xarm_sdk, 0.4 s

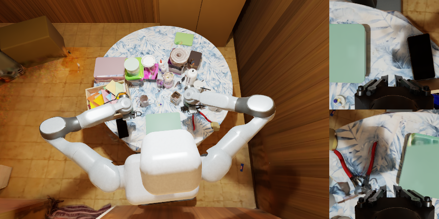R 385 -207 151, 0 -1 -100, -18 98 -1, 18. L 381 181 154, -1 0 -100, 0 100 0, 16. Camera 19 -28 1360, 32 -2 -95, -10 -99 -1
right.set_servo_cartesian([384.9, -206.7, 151.2, -179.7, -0.1, -169.6])
right.set_gripper_position(174)
left.set_servo_cartesian([381.5, 181.4, 153.7, 179.8, -0.5, -179.9])
left.set_gripper_position(157)

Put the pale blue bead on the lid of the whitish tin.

right.set_servo_cartesian([382.4, -219.0, 154.4, -179.9, 0.1, -170.0])
right.set_gripper_position(168)
left.set_servo_cartesian([381.5, 181.4, 153.8, 179.7, -0.5, -179.9])
left.set_gripper_position(167)
